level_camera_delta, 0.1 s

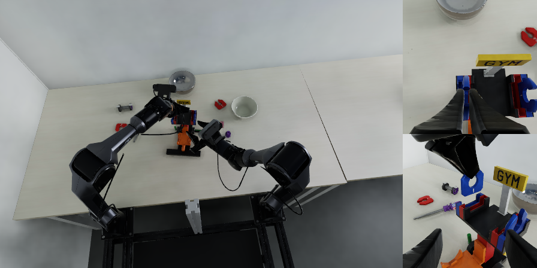R -38 812 461, -71 23 67, 69 1 72, 60. L -132 781 540, 7 82 56, 99 -1 -10, 5. Camera 998, -1 88 47, 100 1 0

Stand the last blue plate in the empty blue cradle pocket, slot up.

R500500500500500500501 L497503504501498501495
